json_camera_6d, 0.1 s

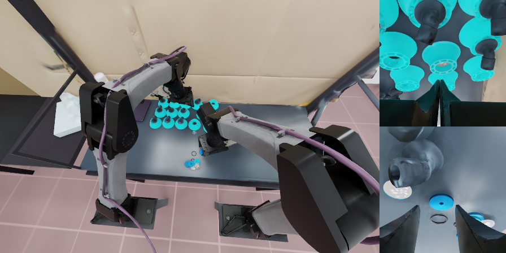R 61 104 582, 2 45 89, 27 86 -44, 37. L 6 -101 618, 19 34 92, 24 -93 30, 0. Camera 587, -3 -46 -89
{"right": {"position": [0.061, 0.104, 0.582], "rotation": [0.962, -0.251, 0.104, 0.271, 0.856, -0.439], "gripper": 0.037}, "left": {"position": [0.006, -0.101, 0.618], "rotation": [-0.952, -0.160, 0.260, 0.237, -0.925, 0.297], "gripper": 0.000}}

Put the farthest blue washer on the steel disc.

{"right": {"position": [0.064, 0.111, 0.589], "rotation": [0.957, -0.267, 0.109, 0.287, 0.843, -0.455], "gripper": 0.038}, "left": {"position": [0.006, -0.100, 0.618], "rotation": [-0.952, -0.160, 0.260, 0.237, -0.925, 0.297], "gripper": 0.000}}
